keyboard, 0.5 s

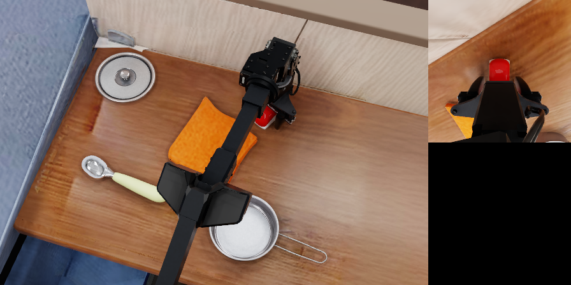R 91 840 490, -2 100 -2, 71 0 -70, 50. Camera 854, 0 89 46, 100 0 0

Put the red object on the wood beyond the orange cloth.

> a8 r55 s15 z6
